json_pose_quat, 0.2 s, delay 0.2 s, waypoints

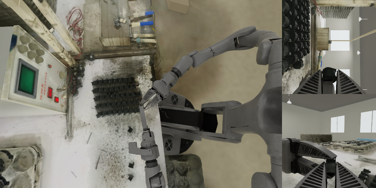R 442 10 112, 56 83 0, 83 -56 0, 18. L 446 24 115, 34 -94 0, 0 0 100, 29. Camera 431 134 885, 4 -24 -97, -98 -18 0
{"right": {"position": [0.442, 0.010, 0.112], "rotation": [0.331, -0.624, -0.333, -0.624], "gripper": 0.018}, "left": {"position": [0.446, 0.024, 0.115], "rotation": [0.695, 0.697, 0.123, 0.124], "gripper": 0.029}}

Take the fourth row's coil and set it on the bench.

{"right": {"position": [0.442, 0.010, 0.111], "rotation": [0.332, -0.625, -0.334, -0.622], "gripper": 0.034}, "left": {"position": [0.447, 0.025, 0.114], "rotation": [0.694, 0.698, 0.122, 0.123], "gripper": 0.008}}
